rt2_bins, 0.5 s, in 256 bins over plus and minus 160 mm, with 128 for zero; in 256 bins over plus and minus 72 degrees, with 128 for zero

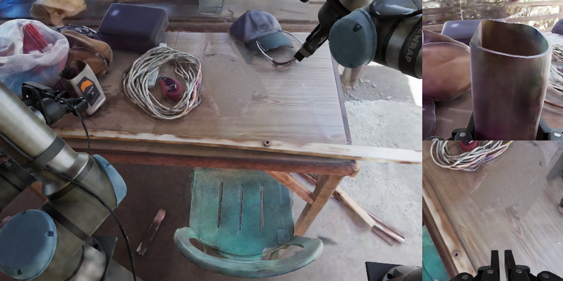R 487 -130 276, 21 37 -91, 87 -49 0, 9. L 498 523 82, 88 -28 -37, -30 -95 0, 57. Camera -111 -5 764, 56 11 -82, 11 -99 -6

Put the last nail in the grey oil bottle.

0 128 128 128 128 128 128 227 125 129 129 128 129 128 1
